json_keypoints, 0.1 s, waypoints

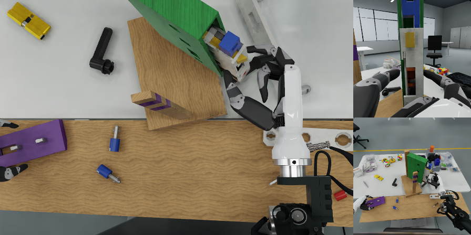R 447 -100 215, 49 85 19, 87 -50 -3, 35, tips -3 108 205, -4 164 211, -13 120 143, -34 125 144, -52 130 146. L 276 345 37, 21 -52 -83, 93 38 0, 77, tips 10 86 207, 12 183 215, 20 119 144, 41 125 145, 59 131 146. Camera 317 -162 859, 6 22 -97, 12 -97 -21
{"right": {"points": [387.9, -201.7, 192.7, 423.0, -86.1, 216.1, 471.0, -113.5, 214.5], "thumb": [-2.9, 108.0, 204.7], "index": [-4.0, 163.5, 211.5], "middle": [-12.8, 120.2, 143.4], "ring": [-33.8, 124.5, 144.4], "little": [-51.9, 130.4, 146.2]}, "left": {"points": [250.9, 408.1, 136.2, 321.0, 363.7, 36.9, 231.1, 327.0, 37.3], "thumb": [10.0, 86.3, 207.1], "index": [12.0, 182.7, 214.9], "middle": [20.2, 119.3, 143.9], "ring": [40.6, 125.4, 144.9], "little": [58.5, 130.7, 145.6]}}

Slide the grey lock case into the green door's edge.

{"right": {"points": [378.1, -223.3, 190.1, 411.6, -106.9, 213.6, 461.5, -135.1, 212.0], "thumb": [-3.0, 108.7, 204.6], "index": [-4.0, 162.8, 211.3]}, "left": {"points": [251.2, 408.3, 136.2, 324.0, 364.9, 36.9, 228.7, 325.9, 37.5], "thumb": [10.1, 87.4, 207.2], "index": [12.1, 181.7, 214.9], "middle": [20.2, 119.3, 143.8]}}
